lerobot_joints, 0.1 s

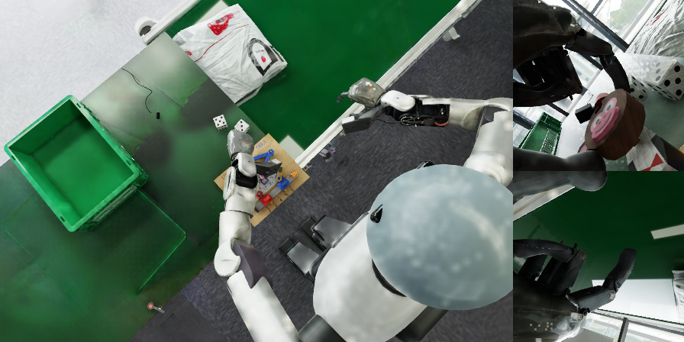R joints -8 -60 36 -110 25 1 27, 348 -342 128, 18 18 -97, 98 -1 18, 54, tips 96 90 104, 39 160 136, 15 103 70, -4 109 76, -20 105 68. L joints -59 -4 -73 -46 -66 -22 -3, 485 23 99, 30 24 -92, -62 78 0, 52, tips 98 -98 97, 41 -158 135, 15 -102 70, -3 -112 70, -17 -107 70. Camera 246 168 1236, 14 -12 -98, -68 -73 -1
{"right_j1.pos": -8.3, "right_j2.pos": -59.6, "right_j3.pos": 36.2, "right_j4.pos": -109.5, "right_j5.pos": 24.8, "right_j6.pos": 0.9, "right_j7.pos": 26.9, "right_grip.pos": 60, "right_thumb_x.pos": 95.5, "right_thumb_y.pos": 90.0, "right_thumb_z.pos": 104.4, "right_index_x.pos": 39.5, "right_index_y.pos": 160.1, "right_index_z.pos": 136.3, "right_middle_x.pos": 14.9, "right_middle_y.pos": 103.5, "right_middle_z.pos": 69.9, "right_ring_x.pos": -3.6, "right_ring_y.pos": 109.0, "right_ring_z.pos": 76.3, "right_little_x.pos": -19.6, "right_little_y.pos": 104.7, "right_little_z.pos": 68.3, "left_j1.pos": -59.2, "left_j2.pos": -4.4, "left_j3.pos": -73.1, "left_j4.pos": -45.6, "left_j5.pos": -65.9, "left_j6.pos": -21.9, "left_j7.pos": -2.9, "left_grip.pos": 59, "left_thumb_x.pos": 97.6, "left_thumb_y.pos": -97.9, "left_thumb_z.pos": 96.8, "left_index_x.pos": 41.2, "left_index_y.pos": -157.8, "left_index_z.pos": 135.1, "left_middle_x.pos": 15.2, "left_middle_y.pos": -101.5, "left_middle_z.pos": 69.9, "left_ring_x.pos": -2.7, "left_ring_y.pos": -111.9, "left_ring_z.pos": 70.1, "left_little_x.pos": -17.1, "left_little_y.pos": -106.9, "left_little_z.pos": 70.0}

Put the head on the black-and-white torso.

{"right_j1.pos": -8.3, "right_j2.pos": -59.6, "right_j3.pos": 36.2, "right_j4.pos": -109.5, "right_j5.pos": 24.8, "right_j6.pos": 0.9, "right_j7.pos": 26.8, "right_grip.pos": 65, "right_thumb_x.pos": 95.2, "right_thumb_y.pos": 90.9, "right_thumb_z.pos": 104.5, "right_index_x.pos": 39.5, "right_index_y.pos": 159.7, "right_index_z.pos": 136.3, "right_middle_x.pos": 14.9, "right_middle_y.pos": 103.5, "right_middle_z.pos": 69.9, "right_ring_x.pos": -3.6, "right_ring_y.pos": 109.0, "right_ring_z.pos": 76.3, "right_little_x.pos": -19.6, "right_little_y.pos": 104.7, "right_little_z.pos": 68.3, "left_j1.pos": -59.2, "left_j2.pos": -4.2, "left_j3.pos": -73.1, "left_j4.pos": -45.9, "left_j5.pos": -65.9, "left_j6.pos": -22.0, "left_j7.pos": -2.8, "left_grip.pos": 4, "left_thumb_x.pos": 97.7, "left_thumb_y.pos": -97.9, "left_thumb_z.pos": 96.7, "left_index_x.pos": 41.2, "left_index_y.pos": -157.6, "left_index_z.pos": 135.1, "left_middle_x.pos": 15.2, "left_middle_y.pos": -101.5, "left_middle_z.pos": 70.0, "left_ring_x.pos": -2.7, "left_ring_y.pos": -111.9, "left_ring_z.pos": 70.1, "left_little_x.pos": -17.1, "left_little_y.pos": -106.9, "left_little_z.pos": 70.0}
